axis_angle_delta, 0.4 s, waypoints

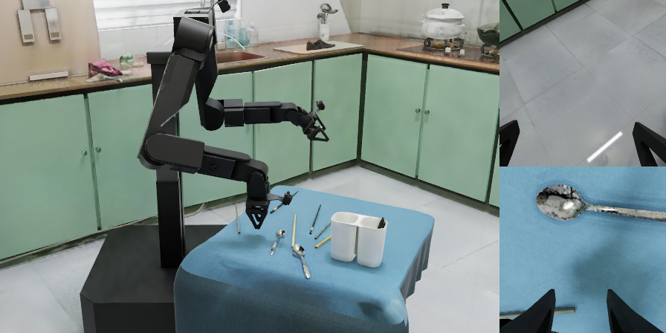R 317 -341 53, 1 8 -100, -17 -98 -8, 43. L 604 268 159, 82 9 -56, 0 -99 -15, 99. Base. Camera 262 -2027 856, 2 94 -34, 100 -2 0

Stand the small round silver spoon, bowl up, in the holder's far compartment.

right position: 1.2 1.2 0.8; rotation: -0.02 -0.05 1.00 24.6; gripper: 4.5
left position: 0.0 0.0 0.0; rotation: -0.67 0.63 0.40 0.1
base: 0.0 0.0 0.0
